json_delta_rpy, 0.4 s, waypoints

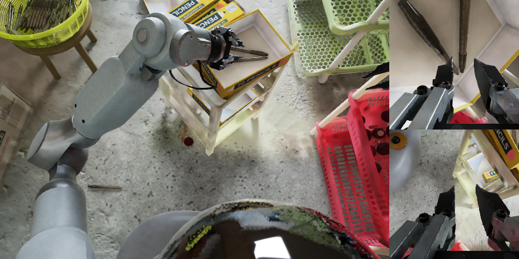R 433 -280 699, -5 63 -78, 97 23 12, 22. L 549 -33 592, 46 -55 -70, 78 -13 61, 22. Camera 115 38 1232, 32 3 -95, 11 -99 0

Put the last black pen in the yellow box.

{"right": {"position": {"x": 0.1, "y": 0.0, "z": 0.0}}, "left": {"position": {"x": -18.1, "y": 24.1, "z": 60.5}, "rotation": {"roll": -0.1, "pitch": -0.7, "yaw": 0.5}, "grip": 0.25}}
